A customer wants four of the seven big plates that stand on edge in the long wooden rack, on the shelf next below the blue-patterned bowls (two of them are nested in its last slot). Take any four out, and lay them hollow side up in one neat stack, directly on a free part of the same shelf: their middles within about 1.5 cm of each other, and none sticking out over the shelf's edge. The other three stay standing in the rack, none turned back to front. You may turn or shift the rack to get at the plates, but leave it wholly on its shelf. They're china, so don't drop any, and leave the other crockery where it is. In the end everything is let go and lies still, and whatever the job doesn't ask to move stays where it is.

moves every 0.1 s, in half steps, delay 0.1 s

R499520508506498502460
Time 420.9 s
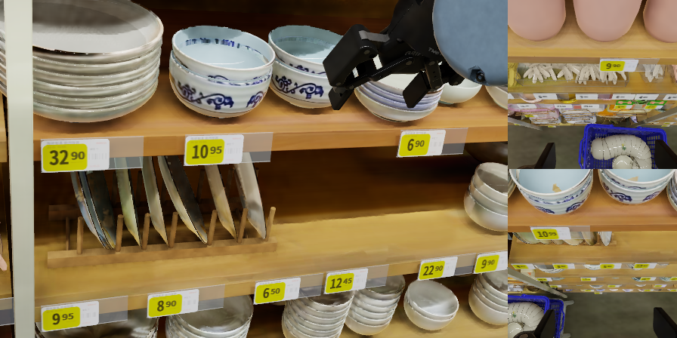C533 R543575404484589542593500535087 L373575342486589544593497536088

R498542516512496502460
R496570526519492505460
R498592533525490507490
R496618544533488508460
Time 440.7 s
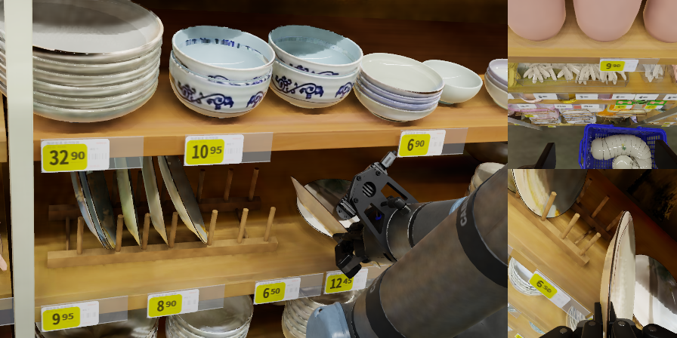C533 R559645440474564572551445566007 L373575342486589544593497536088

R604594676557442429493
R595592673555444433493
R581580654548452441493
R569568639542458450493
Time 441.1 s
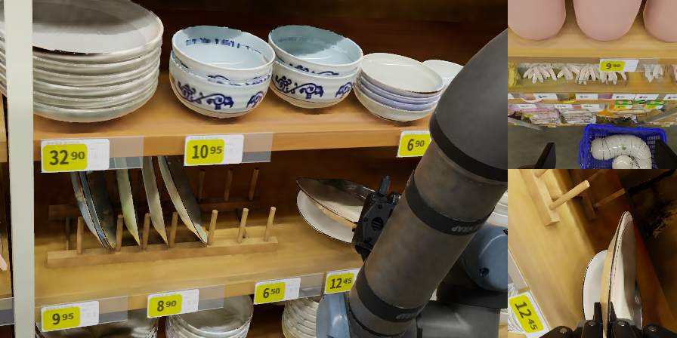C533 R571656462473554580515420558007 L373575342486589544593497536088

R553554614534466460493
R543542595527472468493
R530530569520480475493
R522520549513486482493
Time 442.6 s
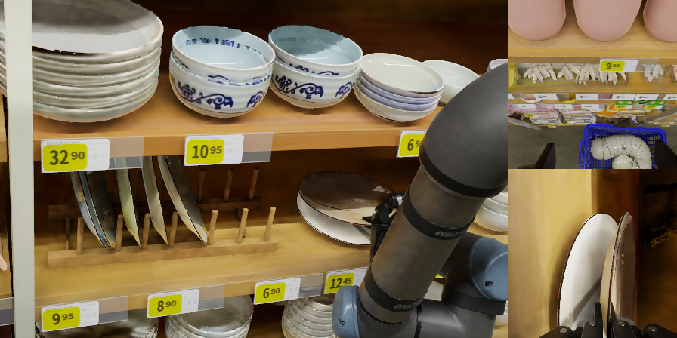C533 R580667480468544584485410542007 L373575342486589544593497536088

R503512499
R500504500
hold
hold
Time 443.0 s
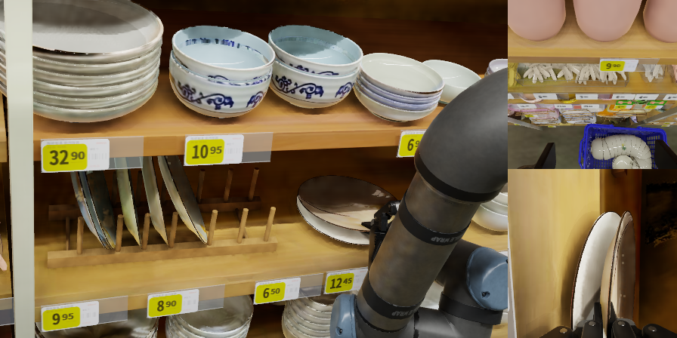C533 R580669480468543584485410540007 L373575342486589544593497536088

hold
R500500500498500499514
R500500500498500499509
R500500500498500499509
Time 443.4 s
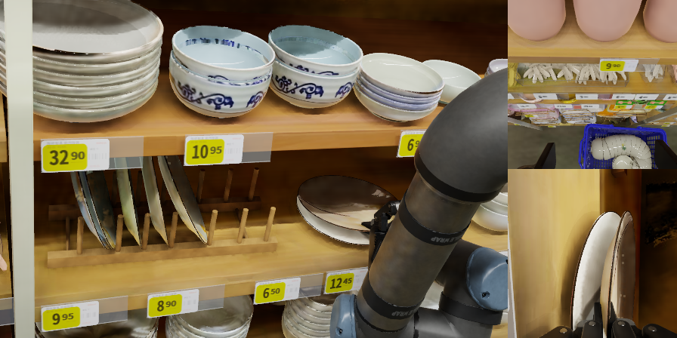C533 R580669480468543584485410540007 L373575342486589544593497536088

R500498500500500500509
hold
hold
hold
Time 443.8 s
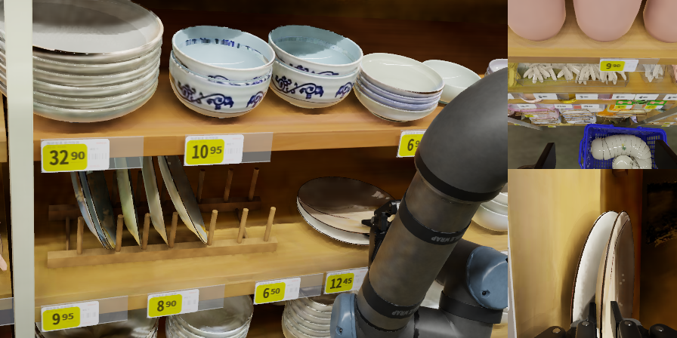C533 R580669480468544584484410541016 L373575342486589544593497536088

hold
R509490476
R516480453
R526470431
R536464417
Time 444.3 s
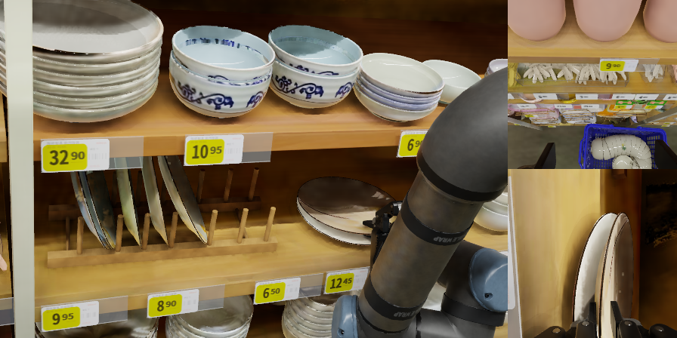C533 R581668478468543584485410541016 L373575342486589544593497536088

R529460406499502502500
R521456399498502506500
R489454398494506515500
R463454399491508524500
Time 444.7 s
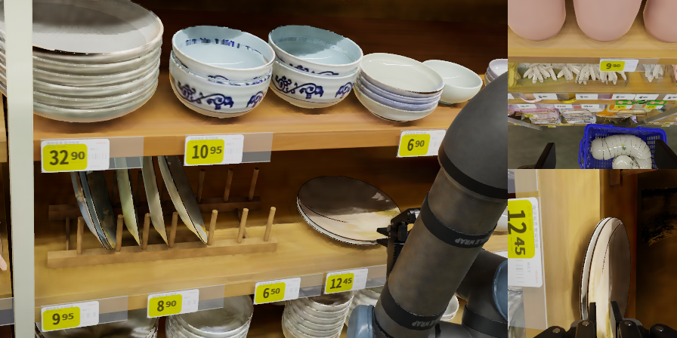C533 R584663467468543584486410541016 L373575342486589544593497536088

R421454404488512538500
R388454406484514547500
R347456412479518561500
R318456416476522570500
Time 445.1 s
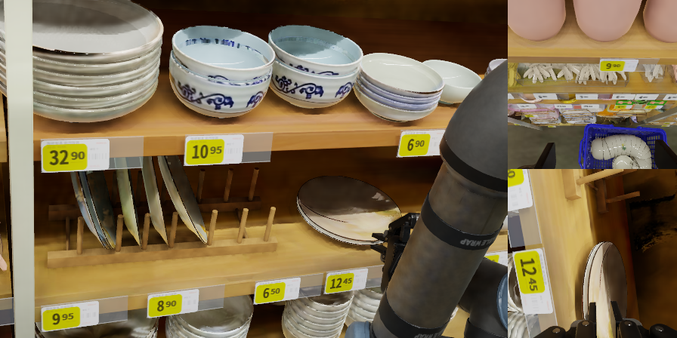C533 R576658456465542584500411545016 L373575342486589544593497536088

R295458427475524576500
R284462433475524578500
R278464442475524578500
R276468448475524578500
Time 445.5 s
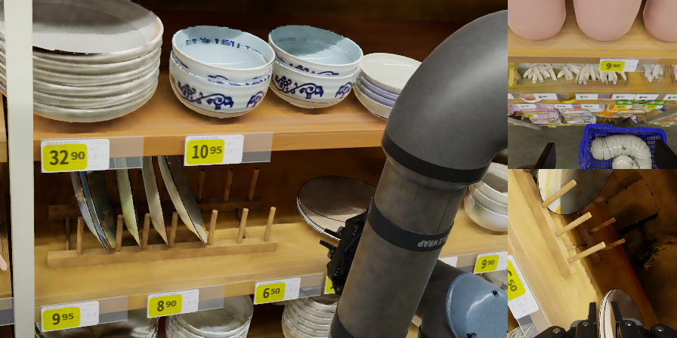C533 R552653447461540583530420552016 L373575342486589544593497536088

R282472454476524574500
R289474459475522572500
R314482466479520562500
R337486473481516555500
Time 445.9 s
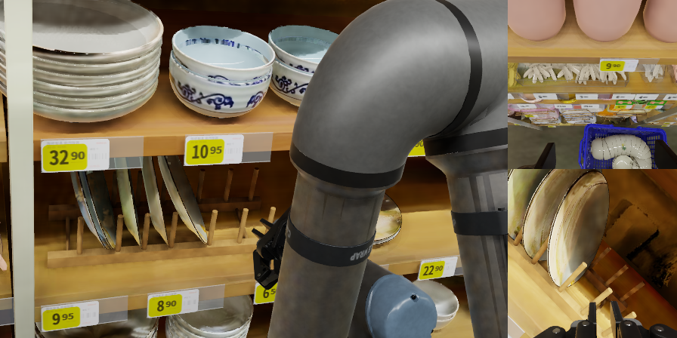C533 R525649441457535583558440555016 L373575342486589544593497536088

R368490480484514543500
R394492486487512534500
R424496491491508524500
R448498495494506517500
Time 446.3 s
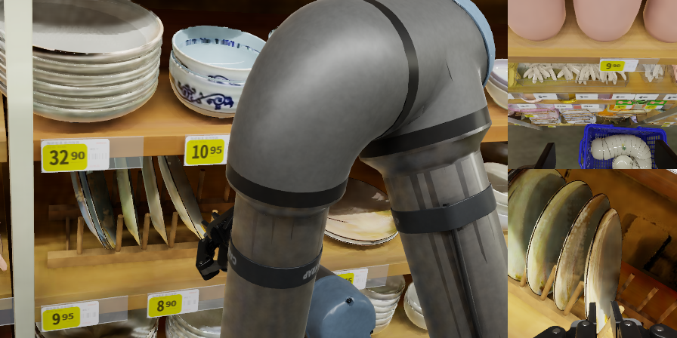C533 R508647439456532584572457554016 L373575342486589544593497536088

R473500498496502509500
R489502500499502502500
R497504501
R501504503
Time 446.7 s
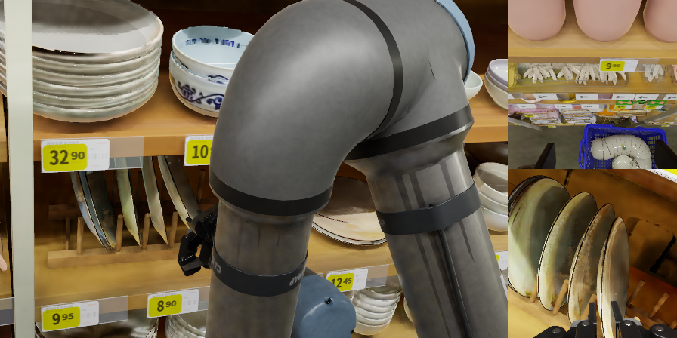C533 R504646438455531584575461554016 L373575342486589544593497536088

R502504501
R502506501
R500506500
R500506500
R500504500
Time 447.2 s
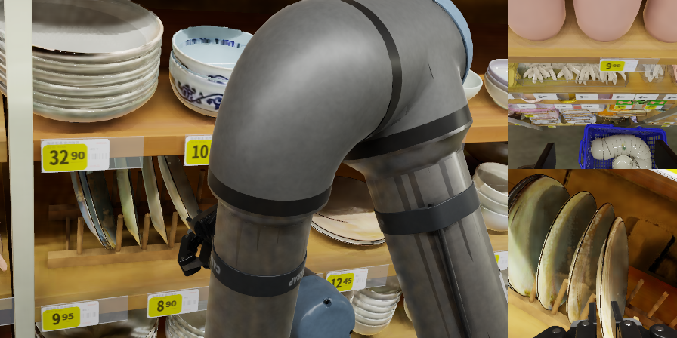C533 R504646438456531584575461554016 L373575342486589544593497536088

hold
hold
hold
hold
R484510530499500502511
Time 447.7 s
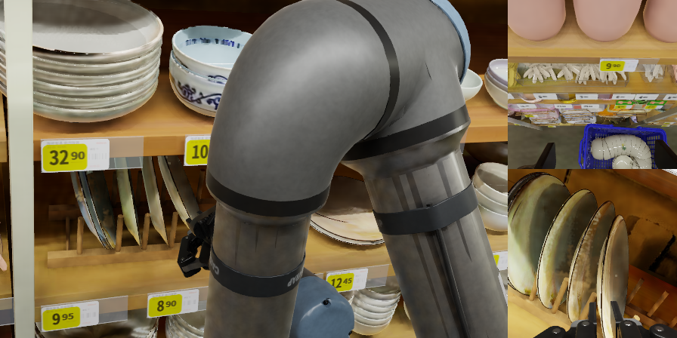C533 R504647438456531584575461554016 L373575342486589544593497536088

R469522559499500502511
R460528579499500502511
R455532590500500500511
R464526572
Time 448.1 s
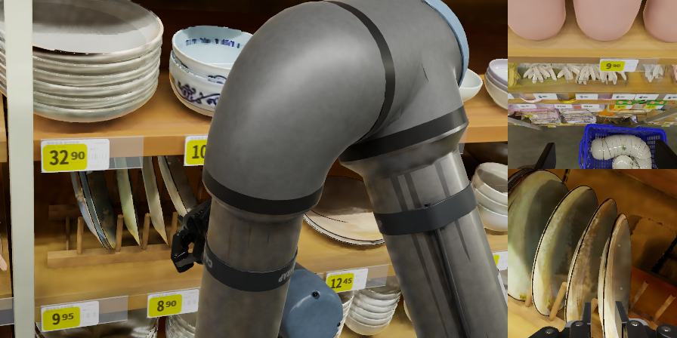C533 R501649444456531584575461554026 L373575342486589544593497536088

R475518550
R488510527
R496504511
hold
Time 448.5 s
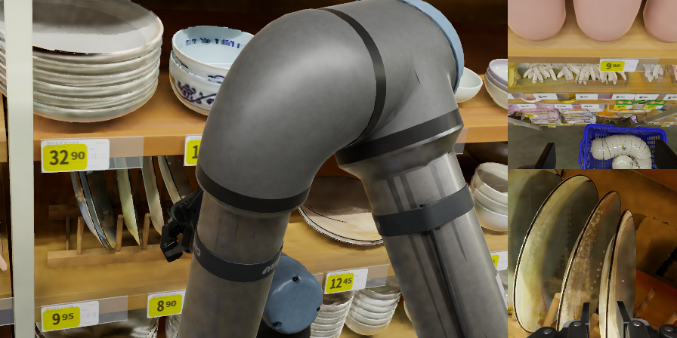C533 R497651451456531584575461554027 L373575342486589544593497536088

hold
hold
hold
R503498499500500500473
R503498499500500500473
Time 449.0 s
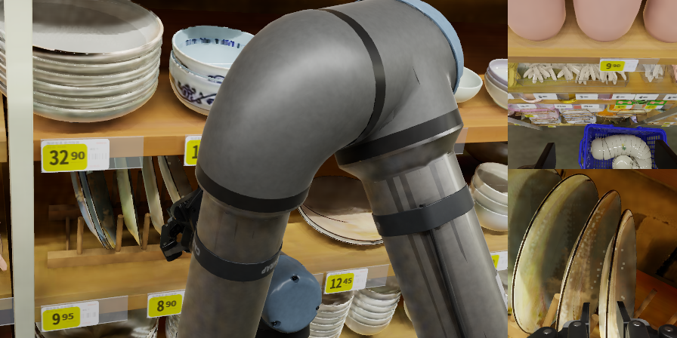C533 R497652451456531584575461554027 L373575342486589544593497536088

R501498498500500500473
hold
R500498500500500500485
R500496500500500500493
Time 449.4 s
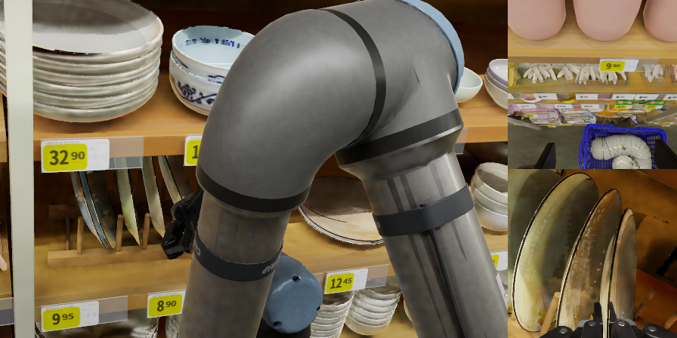C533 R498652451456531584575461554007 L373575342486589544593497536088

R500498500500500500493
R500498500500500500493
hold
hold
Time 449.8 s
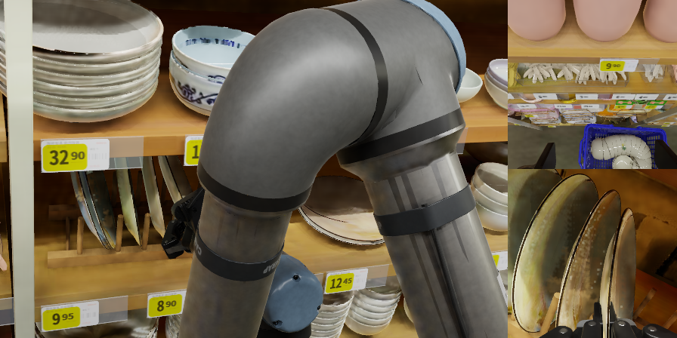C533 R498651451456531584575461554007 L373575342486589544593497536088

hold
R499484497491504507493
R496468494482508514493
R498446482468512522493
R499430470459516529493
R505432448455516524493
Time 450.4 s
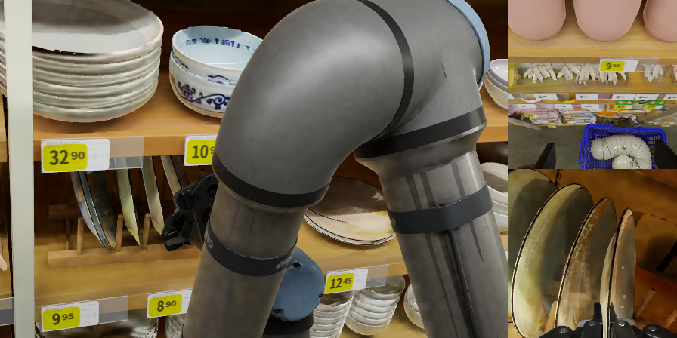C533 R497648450457535583578468554007 L373575342486589544593497536088

R510440429454516519493
R521456399455516506493
R528472374456516496493
R531482360459516491493
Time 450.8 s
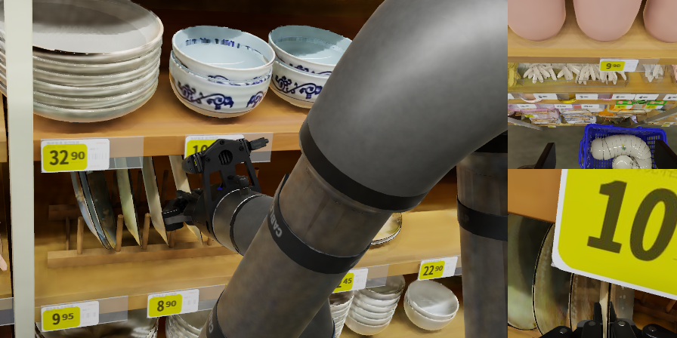C533 R498640442459547578583485553007 L373575342486589544593497536088

R534486354461514490493
R531488356466512489493
R530490359467510492493
R532490382474508490493
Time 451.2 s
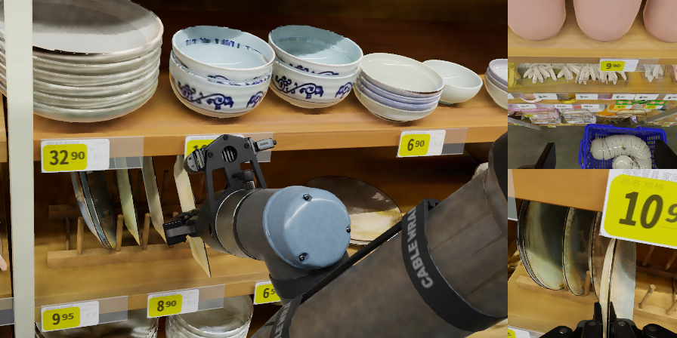C533 R502638425465561571586490550007 L373575342486589544593497536088

R534492404478506490493
R554492437486502482493
R572492461492498476493
R603492492498494465493
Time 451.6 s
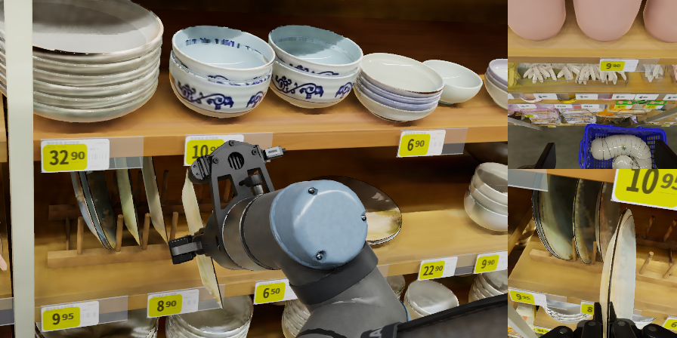C533 R506636413470569566587491549007 L373575342486589544593497536088

R627494516504488456493
R655496548513482447493
R673498574522476442493
R685506604530468437493
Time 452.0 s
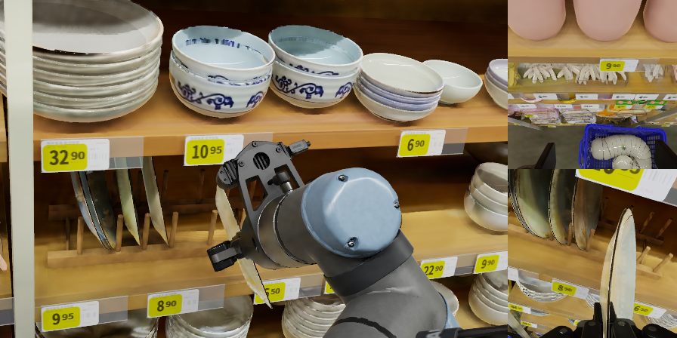C533 R520635414479572566582476552007 L373575342486589544593497536088

R694514627537462435493
R686536643542456435493
R676554652544450435493
R661568657544446440493
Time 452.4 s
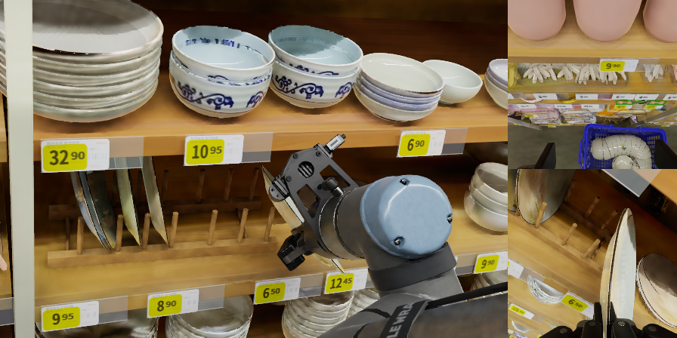C533 R542637429487567573563449558007 L373575342486589544593497536088

R649582659544442440493
R640590662543442443493
R631596663541440443493
R620594659539442446493
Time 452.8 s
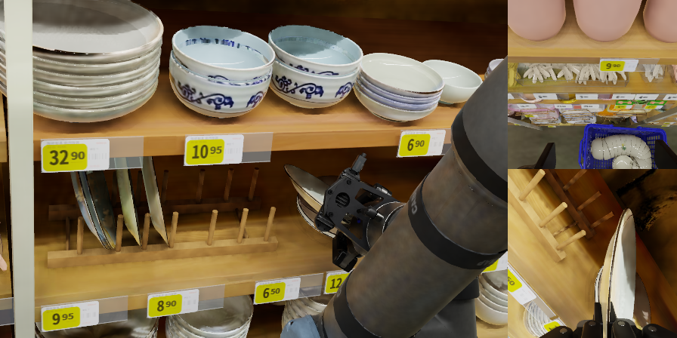C533 R559646448484557581534426558007 L373575342486589544593497536088

R610592655536442450493
R593582638531448456493
R579572624527454461493
R563558601523464468493
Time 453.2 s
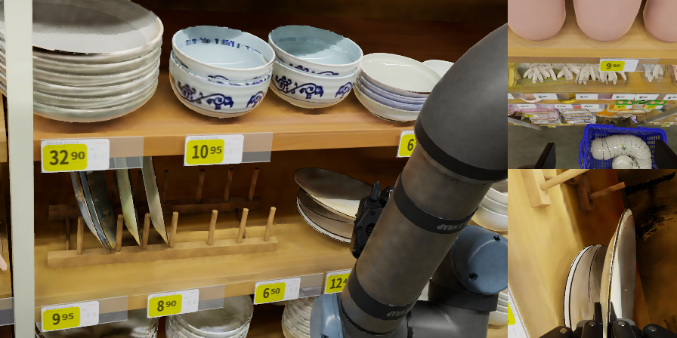C533 R572656467475549584504414551007 L373575342486589544593497536088

R550548583518470475493
R535536560512478481493
R522526543508484486493
R512516526505492493493
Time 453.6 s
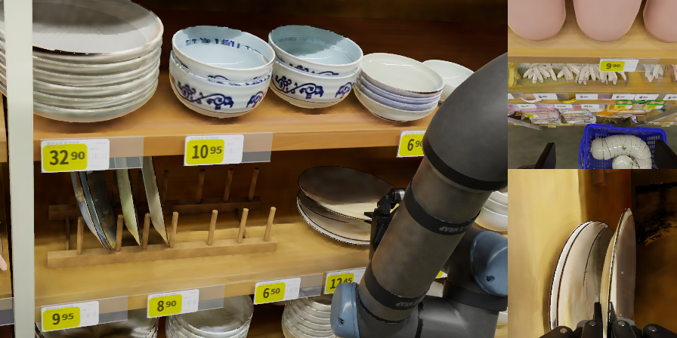C533 R579662478469545584487411543007 L373575342486589544593497536088

R504508512
R500506504
hold
hold
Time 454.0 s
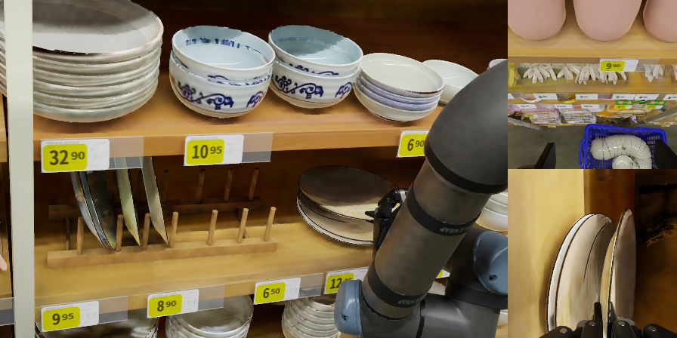C533 R580663480468544584484410541007 L373575342486589544593497536088

hold
hold
R503520499
R507536498503500499493
R507532498
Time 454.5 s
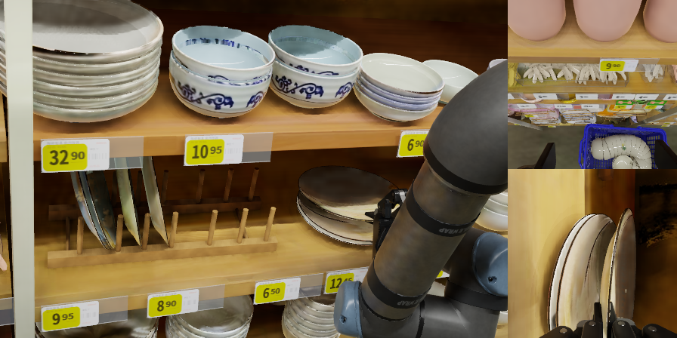C533 R580664480468544584484410541007 L373575342486589544593497536088

R506522500
R504510500
hold
hold
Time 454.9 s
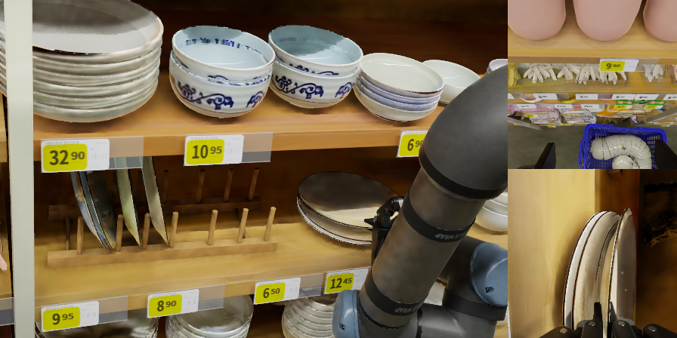C533 R580667480468544584484410540007 L373575342486589544593497536088

hold
hold
R500500500500500500514
R500498500500500500509
R500498500500500500509
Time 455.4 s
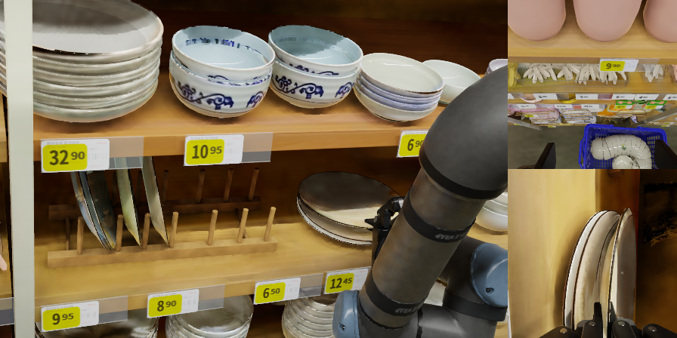C533 R581667480468543584484410540007 L373575342486589544593497536088

R500498500500500500509
hold
hold
hold
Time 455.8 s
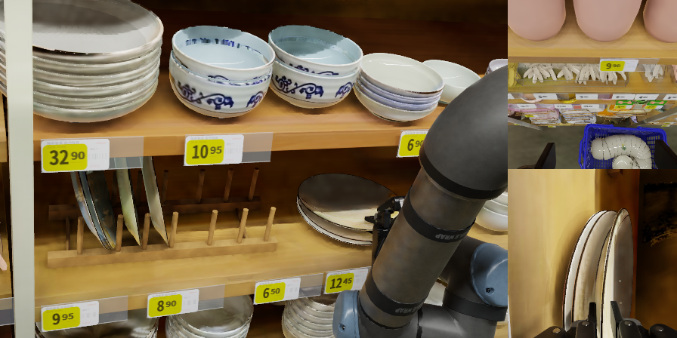C533 R581667480468543584484410540016 L373575342486589544593497536088

hold
R508490478
R515480454
R525472433
R533466418
R528460404499500502500
